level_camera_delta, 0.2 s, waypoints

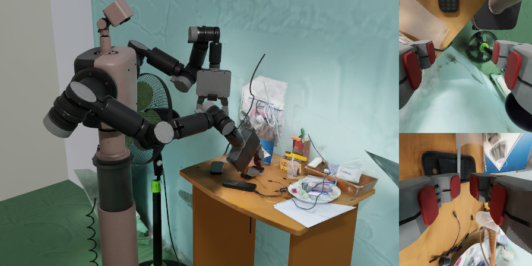R 236 805 1787, 35 66 67, 52 -73 45, 23. L 52 706 2000, -4 100 2, -99 -4 14, 106. Camera 842, 0 34 94, 100 0 0

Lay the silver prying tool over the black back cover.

R500460480500500500534 L500500500500500500499
